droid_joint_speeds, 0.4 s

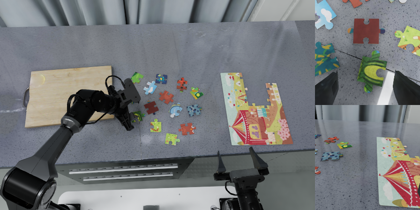R joints 3 0 1 2 11 -3, 171 -285 76, 99 5 -14, 6 -99 8, 104. L joints -24 96 -77 -23 53 48, 340 64 68, 23 -44 -87, -91 -42 -3, 61. Camera -1 4 859, 41 -4 -91, -3 -100 3

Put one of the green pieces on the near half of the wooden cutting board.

[0.00, 0.00, 0.00, 0.00, 0.00, 0.00, 0.00, 0.00, 0.02, -0.02, 0.02, -0.01, 0.01, 0.41]
